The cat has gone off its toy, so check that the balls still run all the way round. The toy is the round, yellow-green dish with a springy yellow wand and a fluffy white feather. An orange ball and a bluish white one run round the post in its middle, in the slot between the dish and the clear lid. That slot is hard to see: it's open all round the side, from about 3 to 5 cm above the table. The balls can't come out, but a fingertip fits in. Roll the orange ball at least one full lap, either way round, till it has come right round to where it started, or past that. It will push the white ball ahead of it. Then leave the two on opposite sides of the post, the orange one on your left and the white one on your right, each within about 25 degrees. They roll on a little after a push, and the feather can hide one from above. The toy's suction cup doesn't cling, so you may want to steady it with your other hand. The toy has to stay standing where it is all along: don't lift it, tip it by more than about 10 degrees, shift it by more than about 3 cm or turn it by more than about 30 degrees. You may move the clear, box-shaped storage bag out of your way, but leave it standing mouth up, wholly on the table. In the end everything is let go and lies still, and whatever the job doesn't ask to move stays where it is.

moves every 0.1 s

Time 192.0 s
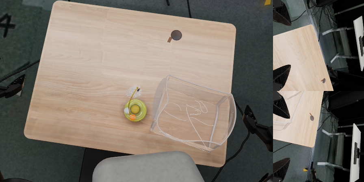C578 R596725293490557582599500512093e566716177 L406725320542559569584502446093e414715208

R498502488502501500500
R497504477504501501500
R494511458506503502500
R494514446507504501500e491424393
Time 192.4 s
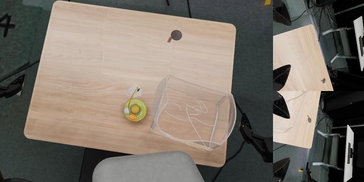C578 R592724285490548587599499512093e557707160 L406725320542559569584502446093e414715208

R490521432506506501500e493396390
R488530425503507502500e492390415
R478534429501506503500e490404446
R472537433500506503500e490424469
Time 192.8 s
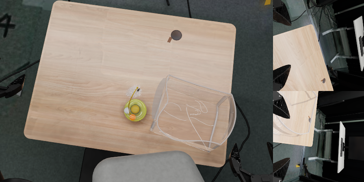C578 R586732261498539592600498503093e552673131 L406725320542559569584502446093e414715208

R467542447498507502500
R465545459497507502500
R463547476496508503500e497499500
R462552486494508502500e500512503
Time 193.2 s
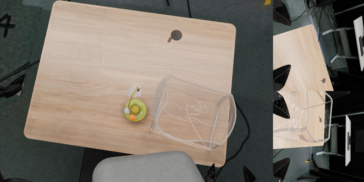C578 R575747248507542590600499493093e549663128 L406725320542559569584502446093e414715208

R458550500494507502500
R459551507493508502500
R460547514493509502500e499537514
R458546516493509503500e502540517
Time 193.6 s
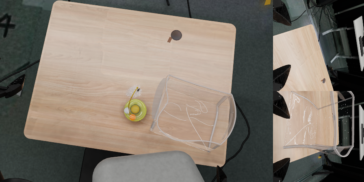C578 R558771249519554582598499478093e546676133 L406725320542559569584502446093e414715208

R460538519494507503500
R463535519494506502500
R474525516496505502500e502530519
R479518513497503502500e506523516
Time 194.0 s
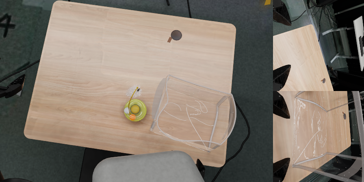C578 R546784255524561576595500470093e545689140 L406725320542559569584502446093e414715208

R490509507
R495502504
hold
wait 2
R502500510
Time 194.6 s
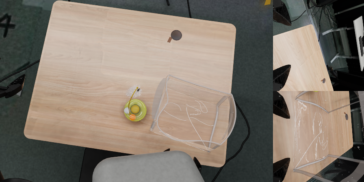C578 R544786257524562575595500470093e547692143 L406725320542559569584502446093e414715208

R503501520
R505499528e515519515
R505499529e520521517
R503497529
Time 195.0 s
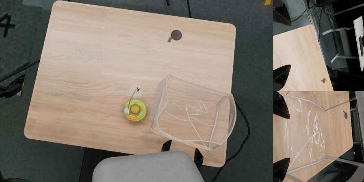C578 R546787266524562575595500469093e551698148 L406725320542559569584502446093e413715207

R502497528 Le493496495
R504498531e516519521 Le493496495
R505498536501499500500e521522526
R505497543501497499500 L508506489501500499460
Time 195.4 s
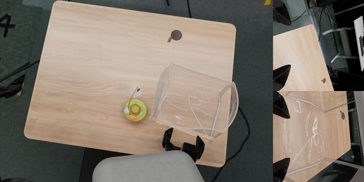C578 R548787278523562575596500471093e557706156 L406726319542559569584502446091e414714204

R504496545501497500500 L518513479502499498460
R504496547502496500500e519521536 L531525466502498497460
R504497548503495500500e524519539 L541530459503499496460e544490438
R503497548503494499500 L547533457502499495460e532474427
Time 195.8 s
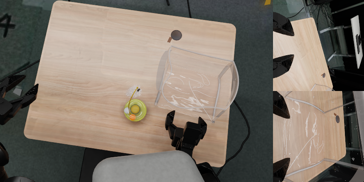C578 R550786293519561577597500475093e562713168 L416733309543555572585502447047e426714190

R500497547502494499500 L548535457501498496460
R500498547502495499500 L552536460501499496467
R500497547502496500500e515510543 L555537460501500495481e495449445
R499497545502497500500e515508542 L557538463501499494495e495457460
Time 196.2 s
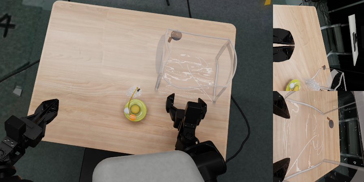C578 R550786313513560579599501483093e567718184 L438747293544548576586502450000e430697163

R499497544502497499500 L558539464500499494500
R497498537502498500500 L561538469500499494500
R497498531 L560536473501498494500e502489492
R497499522e507500524 L562535477501499494500e500498498
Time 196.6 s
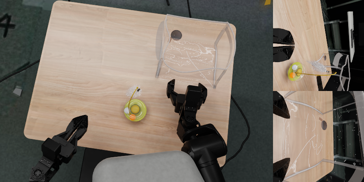C578 R550786327512558580599501485093e568720196 L460760282545543578587499451000e432690157

R498498517501499500500e511499520 L562536478501499494500
R501496500 L562534484502498495500
R501493485 L562535486501498495500e504519514
R501490465 L563533490501498494500e502524520
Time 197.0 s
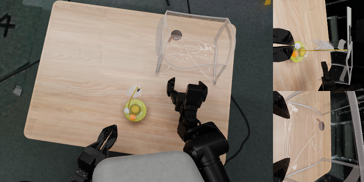C578 R550783325511557581599500486093e573719196 L485773276546537581588496452000e435695161

R503487453 L563533491501499495500
R504488451e520488459 L549526495501499496500
R504488455 L534519499500498497500e501519521
R501493475 L514511500e495510512
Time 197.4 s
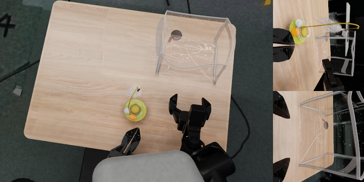C578 R551779308511557581599500486093e578715182 L504781275547533582587494452000e438704169

R499499491 L503506497
L494504497
L494504498
L494504498
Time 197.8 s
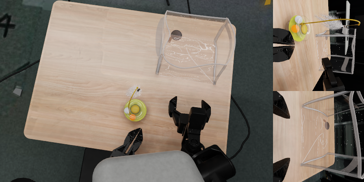C578 R551778307511558581599500486093e579714180 L505781274548532582587494452000e438704170

L494504498
L496503498
L497502498
L498502499
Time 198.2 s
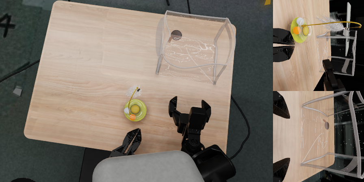C578 R551778307511557581599500486093e579714180 L504782274547533582588493453000e437704170

hold
hold
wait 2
L506502501500502500500
L512504502499504499500
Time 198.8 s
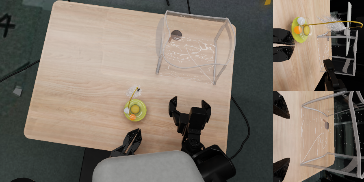C578 R551778307511557581599500486093e579714180 L504783274547534582588493452000e437704170

L521505503499506498500e487512517
L525506504500507497500e484515523
L524504502501507498500
L518503502500505499500
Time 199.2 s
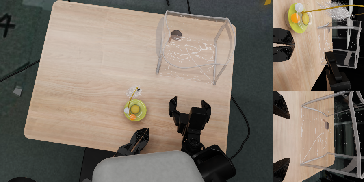C578 R551778307511557581599500486093e579714180 L512785275555533577583490445000e434709177

L509501501e492505510
L503499501e491503508
L488500507501494502500
L473501516502487504500
